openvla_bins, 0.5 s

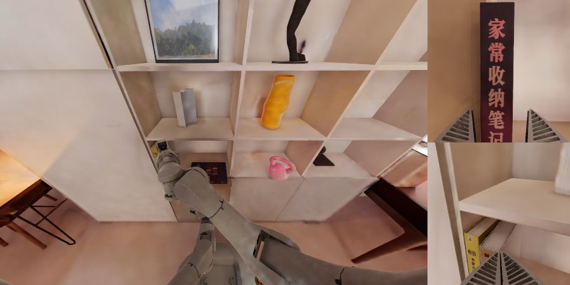R -262 44 643, -43 -20 88, 89 -28 37, 0. L -37 266 812, 0 -55 84, -1 -84 -55, 66. Base. Camera 717, 0 -81 -59

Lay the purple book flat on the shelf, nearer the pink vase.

105 124 133 128 125 128 0 124 141 111 116 127 127 55 128 128 128
